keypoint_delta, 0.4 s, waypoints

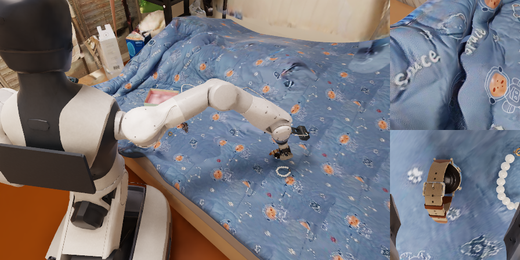R 443 913 670, 39 91 12, 11 8 -99, 89. L -600 823 1006, 23 27 93, 97 0 -24, 126. Camera 1012, 0 75 66, 100 0 0

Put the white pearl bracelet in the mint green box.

R514500441496509491508493483
